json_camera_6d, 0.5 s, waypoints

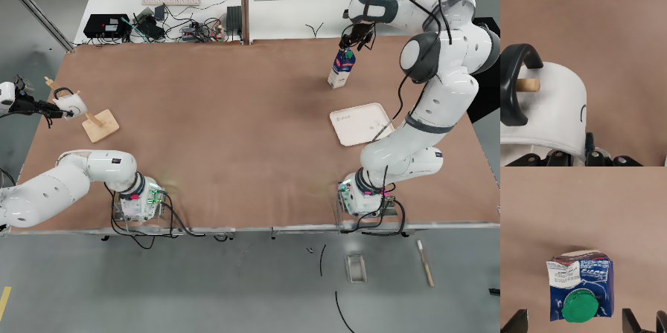R 505 -577 1119, 2 37 93, 96 -27 9, 85. L -766 -222 935, 51 4 86, 73 50 -46, 10. Camera 1061, -2 -36 -93
{"right": {"position": [0.505, -0.577, 1.119], "rotation": [-0.280, -0.888, 0.364, 0.960, -0.266, 0.090], "gripper": 0.085}, "left": {"position": [-0.766, -0.222, 0.935], "rotation": [0.450, -0.863, -0.230, 0.732, 0.503, -0.459], "gripper": 0.010}}

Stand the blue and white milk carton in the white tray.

{"right": {"position": [0.506, -0.570, 1.175], "rotation": [-0.297, -0.886, 0.356, 0.955, -0.281, 0.096], "gripper": 0.085}, "left": {"position": [-0.707, -0.177, 0.884], "rotation": [0.433, -0.863, -0.260, 0.740, 0.506, -0.444], "gripper": 0.000}}
